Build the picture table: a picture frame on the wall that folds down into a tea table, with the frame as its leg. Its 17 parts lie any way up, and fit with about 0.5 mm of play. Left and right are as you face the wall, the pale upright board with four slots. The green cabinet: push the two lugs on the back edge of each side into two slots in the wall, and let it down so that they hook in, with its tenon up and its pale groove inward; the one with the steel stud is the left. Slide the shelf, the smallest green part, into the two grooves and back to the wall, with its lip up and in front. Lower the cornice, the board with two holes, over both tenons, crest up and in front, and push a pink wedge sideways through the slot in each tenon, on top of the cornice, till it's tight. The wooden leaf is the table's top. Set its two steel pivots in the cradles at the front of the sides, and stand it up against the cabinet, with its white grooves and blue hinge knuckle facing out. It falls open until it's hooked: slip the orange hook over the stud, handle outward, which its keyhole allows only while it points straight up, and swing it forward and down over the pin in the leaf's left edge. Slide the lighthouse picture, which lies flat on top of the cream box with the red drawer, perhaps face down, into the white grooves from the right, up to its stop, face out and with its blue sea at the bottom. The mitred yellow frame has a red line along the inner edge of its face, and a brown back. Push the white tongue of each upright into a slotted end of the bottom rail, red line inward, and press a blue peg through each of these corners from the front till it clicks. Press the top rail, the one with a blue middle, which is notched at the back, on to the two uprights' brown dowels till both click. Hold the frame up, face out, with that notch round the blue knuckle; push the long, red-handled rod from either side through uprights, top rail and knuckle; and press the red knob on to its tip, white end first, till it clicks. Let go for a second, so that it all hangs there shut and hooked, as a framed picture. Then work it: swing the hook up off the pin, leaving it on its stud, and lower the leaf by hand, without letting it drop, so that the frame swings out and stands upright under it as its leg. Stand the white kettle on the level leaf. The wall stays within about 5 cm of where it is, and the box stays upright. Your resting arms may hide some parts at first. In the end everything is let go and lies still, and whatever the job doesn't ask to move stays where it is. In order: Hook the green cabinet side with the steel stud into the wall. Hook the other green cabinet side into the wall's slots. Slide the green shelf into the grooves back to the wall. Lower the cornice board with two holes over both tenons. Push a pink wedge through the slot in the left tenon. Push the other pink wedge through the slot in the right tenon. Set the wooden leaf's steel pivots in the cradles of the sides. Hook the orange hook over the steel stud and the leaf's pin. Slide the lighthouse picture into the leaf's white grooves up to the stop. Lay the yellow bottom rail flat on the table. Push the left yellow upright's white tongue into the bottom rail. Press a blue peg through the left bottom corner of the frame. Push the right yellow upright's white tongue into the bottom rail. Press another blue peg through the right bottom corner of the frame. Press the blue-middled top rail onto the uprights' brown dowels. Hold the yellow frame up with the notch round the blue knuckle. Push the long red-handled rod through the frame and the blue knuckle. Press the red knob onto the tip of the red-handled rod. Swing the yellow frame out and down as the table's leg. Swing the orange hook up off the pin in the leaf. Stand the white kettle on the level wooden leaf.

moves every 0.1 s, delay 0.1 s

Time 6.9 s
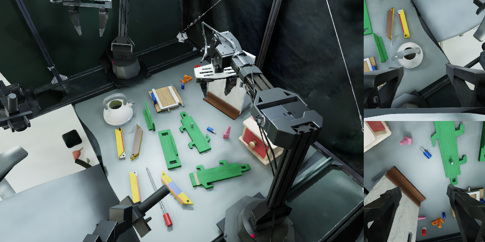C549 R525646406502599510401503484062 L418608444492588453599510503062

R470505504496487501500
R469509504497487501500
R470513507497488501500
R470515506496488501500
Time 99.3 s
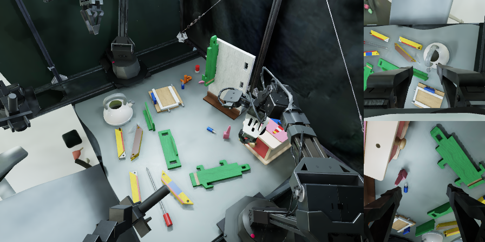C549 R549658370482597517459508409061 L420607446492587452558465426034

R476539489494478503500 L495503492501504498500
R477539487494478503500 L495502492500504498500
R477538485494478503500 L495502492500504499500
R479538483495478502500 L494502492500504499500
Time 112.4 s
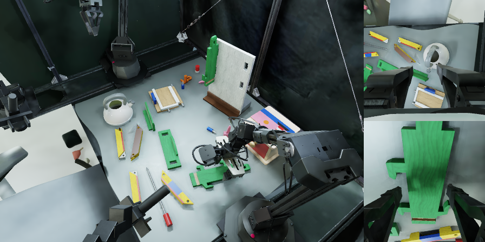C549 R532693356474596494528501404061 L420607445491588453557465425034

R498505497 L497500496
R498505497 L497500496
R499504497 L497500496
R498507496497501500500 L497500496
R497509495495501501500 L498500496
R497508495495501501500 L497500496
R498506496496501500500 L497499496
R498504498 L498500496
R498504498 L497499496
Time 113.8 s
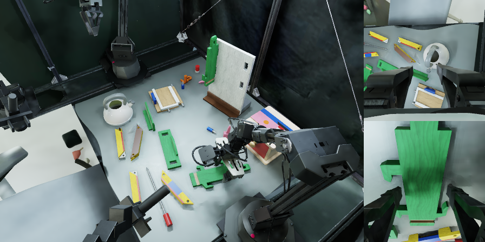C549 R532694355474596492527499404061 L420608444491588453557466425034

R498502499 L497499496
R498502500 L497499496
R498502499 L497499497
R498502499 L498499496
R498502499 L498499496
R498502499 L497499496
R498502499 L497499496
R498502500 L497499496
R498502499 L497499496
R498502499 L498499496
R498502499 L497499497
R498502499 L497498497
R498502499 L497498497
R498502499500500501460 L497498497
R498502500500501501460 L497498497
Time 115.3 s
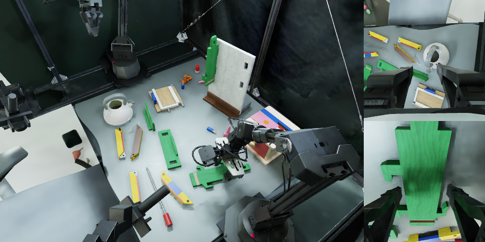C549 R532694356474596492527499404051 L420608444491588453557466425034

R498502499499501500460 L497498498
R499502498499500500460 L497498498
R499502498499500500460 L498499498
R499502499 L498498498
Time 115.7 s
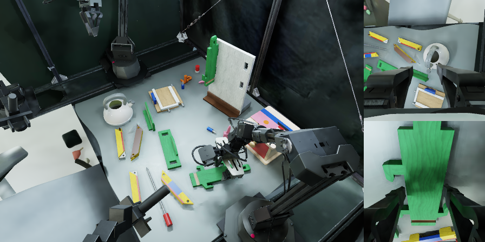C549 R532694356474596492527499404051 L420608444491588453556465425034

R498502498 L498498498
R499502498 L499498498
R499502497 L499499498
R499502497 L499498499
R498502498 L498499499
R499503498 L498498499
R499502498 L498498499
R499502497 L499499499
R499502498 L499498498
R499502498 L499499498
R499502498 L499499498
R499502498 L499499498
R499490499 L498499499
R499478499 L498498499
R498467503500501500490
R497463508501503500490
R492467517498509499490 L499499499
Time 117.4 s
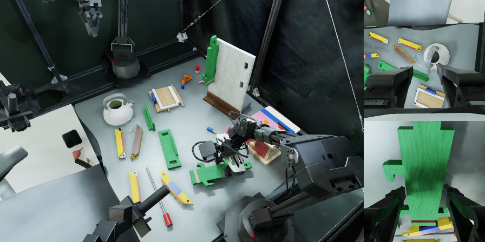C549 R531685356474596492525498403051 L420608444491588453556465425034

R489473525496515499490
R486477529495519498490
R485479529494520498490
R484480529494519498490
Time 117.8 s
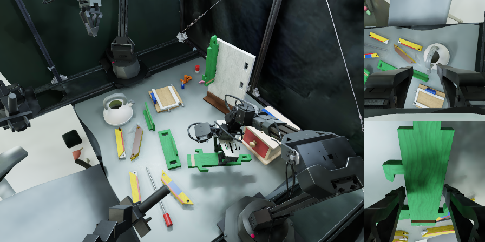C549 R527677364475596491502491400051 L420608444491588453556465425034

R483480528494519498490
R483479527494519498490
R483479527495520498490 L499498499
R483479527495519497490
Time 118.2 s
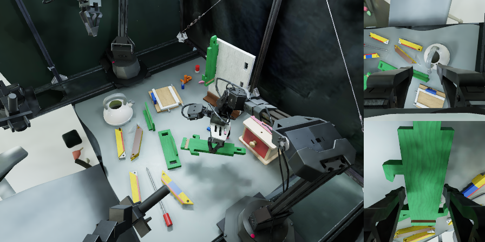C549 R522671372475596489476483405051 L419607444491588453555465425034

R483480526495519497490
R483481524495519497490
R482481524496520497490
R482481523496520497490
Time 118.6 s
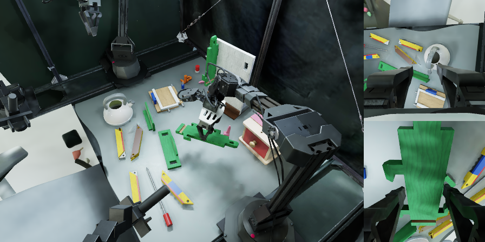C549 R517665380477597488451477416051 L419607444491588453555465424034

R482480523496519497490
R482480522496519497490
R483480521496520496490
R482480520497520496490
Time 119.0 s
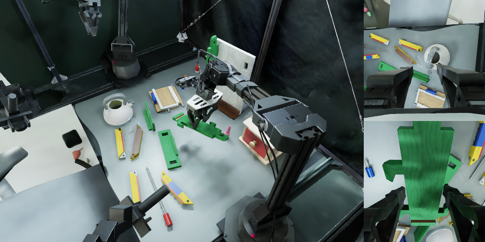C549 R511660387479597486430475434051 L419607444491588453555465424034

R481480519498519496490
R482481519498519496490
R483481517498519496490
R483481516498519497490
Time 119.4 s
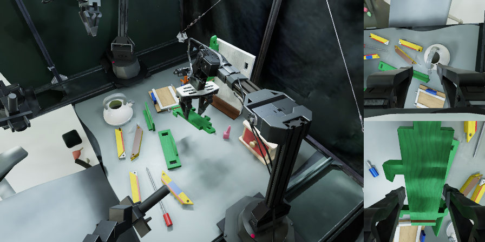C549 R505655392482597485413477456051 L419607444491588453555465424034

R482481516498520497490
R483481516499520496490
R482481514499519496490
R483481513499519496490
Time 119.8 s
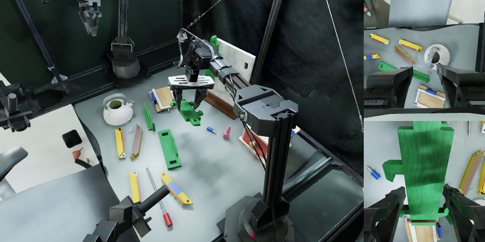C549 R500651397484598485404481481051 L419607444491588453555465424034

R483482512499520496490
R489486509501512498490
R494489505502504500490
R498491503
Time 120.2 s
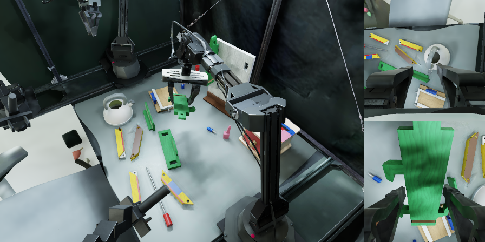C549 R496649399486598485401485498051 L419607444491588453555465424034

R499491503
R499492503
R498492503
R498492503
R498492503
R498492503
R499492503
R499494502
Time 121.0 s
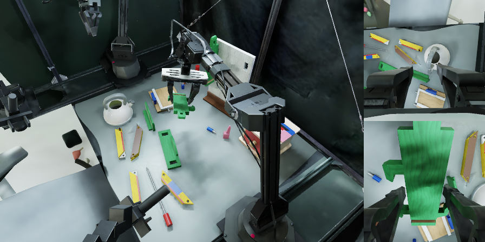C549 R495648400486598485401485498051 L419607444491588453555465424034

R499495501
R500496500
R499496500
R499495500
R500496500
R500496500
R500496500
R499496500
R500496500
R500496500
R499496500
R500496500 L511509493503501493500
R500496500 L522518487506502486500
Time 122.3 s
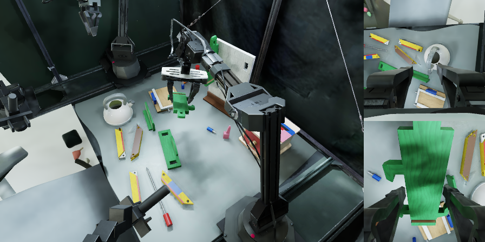C549 R495648400486598486401485498051 L420608443492588453554464424034

R499496500 L521518487506501487500
R500496499 L524520487507501485500
R499496500 L529523486509502483500
R500496500 L522519490508501487500
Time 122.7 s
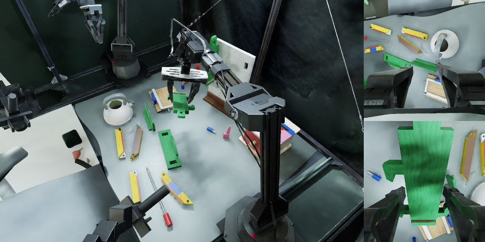C549 R495647400486598486401485498051 L428614438507592461544462419034

R500496500 L525519491508502486500
R500496500 L529521490510503483500
R500496500 L534523489512504481500
R500496500 L535523490513504480500
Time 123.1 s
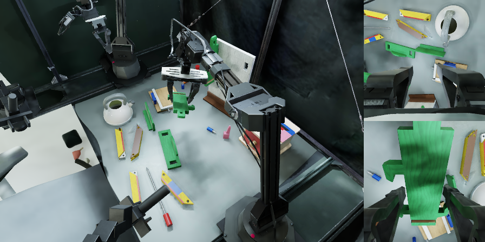C549 R495647400486598486401485498051 L436621433523593471534464413034

R500496500 L535520492513505481500
R500496500 L535519493514506481500
R499496500 L534518493515506481500
R500496499 L533517494515506482500
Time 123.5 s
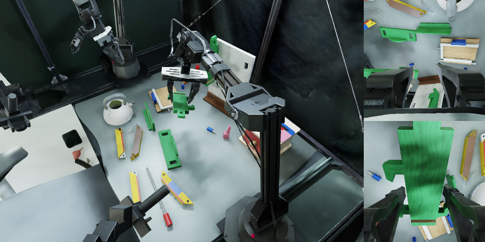C549 R495647400485598486401485498051 L447627429542589483519473405034

R500497500 L532515495516506482500
R500496500 L532513496516507483500
R500497499 L530512496516507483500
R500496500 L530512497516507484500
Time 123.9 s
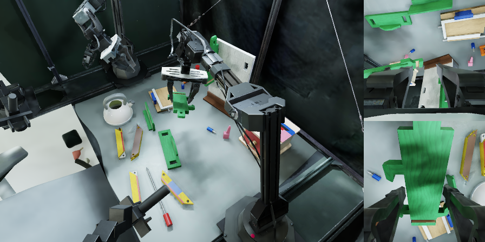C549 R495647400485598486401485498051 L457633426558581495506490401034

R499496500 L529511497517508484500
R500497500 L528509497517508484500
R500497500 L527508497518508485500
R499496500 L526507496518508485500
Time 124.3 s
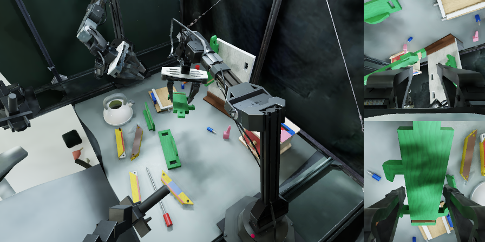C549 R495647400485598486401485498051 L465637423571570504495510401034

R500497500 L526507497518508486500
R500497499 L524506496518508486500
R500497500 L523506496519509486500
R500496500 L522506496519509486500
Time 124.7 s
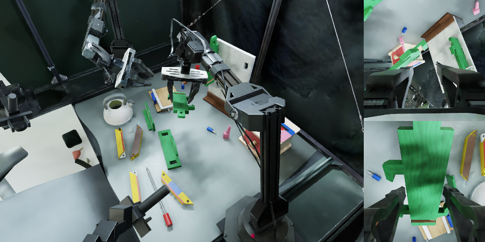C549 R495647400485598486401485498051 L472640420582557509488533406034

R500497499 L521505496519509487500
R500496500 L520505495520508487500
R500497500 L518505494520508488500
R499496500 L518506494520509488500
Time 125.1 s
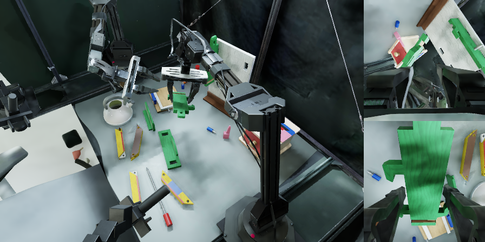C549 R495647400485598486401485498051 L478644417590543511484555418034

R500496500 L515503496517507490500
R500497500 L512502498513506492500
R500497500 L510500499511505493500
R501496500 L510501499511504493500
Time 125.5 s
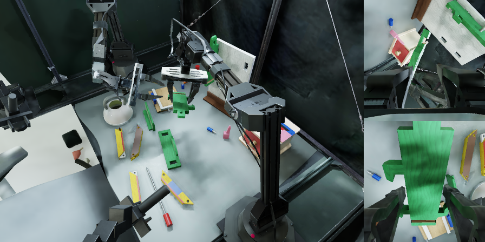C549 R495647400485598486401485498051 L482647414594533509483570430034

R500497499 L509501499511504493500
R500497500 L509501499511504493500
R499496500 L508500499511505493500
R500497499 L509501499512505494500
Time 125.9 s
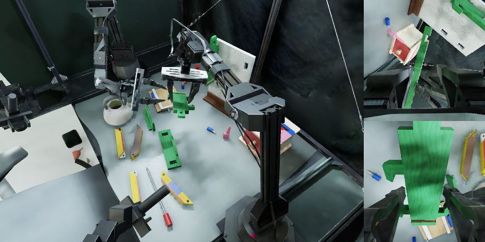C549 R495647400485598486401485498051 L484649412596526508484579440034

R500497499 L508500499511504494500
R500496499 L507500499510504494500
R499496500 L506499501508503495500
R500497499 L506499501508503495500
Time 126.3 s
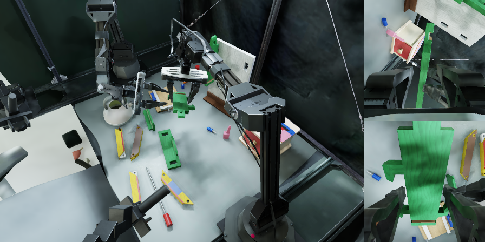C549 R495647400485598486401485498051 L485651410598520505485585450034

R500497499 L506499500508503495500
R500496500 L506499501508503495500
R500497499 L505497503505501497500
R500497499 L504496504503500498500
